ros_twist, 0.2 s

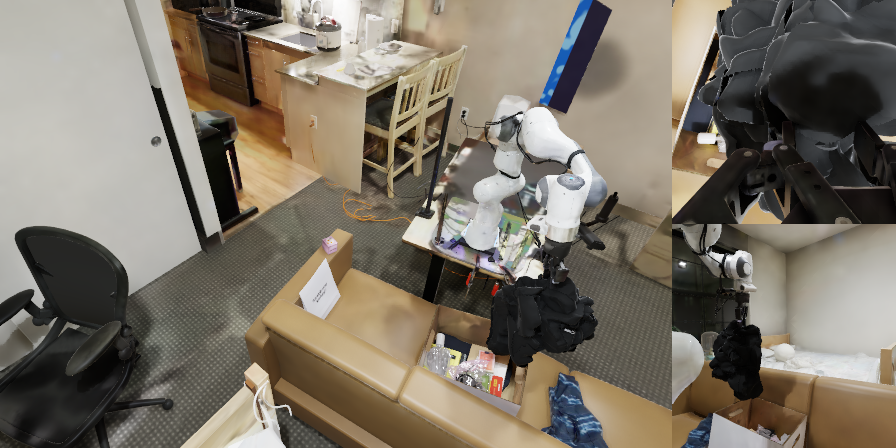R 550 248 731, 13 19 -97, 89 41 20, 48. Camera 1578 46 1680, -65 -36 -66, -48 87 0

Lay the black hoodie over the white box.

twist: {linear: {x: 0.027, y: -0.136, z: 0.000}, angular: {x: 0.00, y: 0.00, z: 0.00}}
gripper: {position: 0.010}
